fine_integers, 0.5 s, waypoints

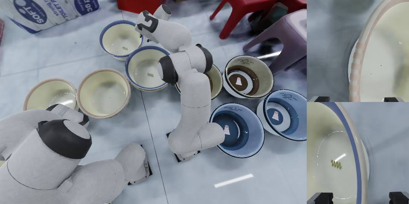R 777 -215 161, 28 44 -86, -46 -72 -52, 53. L 382 481 161, 47 20 -86, 78 35 51, 53. Camera 75 -2 926, 26 -10 -96, -38 -93 0
77687,-21461,16065,-25051,7366,-2003,5285,38204,48094,16084,15122,23234,6362,5324

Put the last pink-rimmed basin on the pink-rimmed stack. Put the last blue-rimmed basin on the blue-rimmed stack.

79670,-18886,10987,-25016,7327,-2031,3046,41131,49563,11059,15146,23249,6479,3164
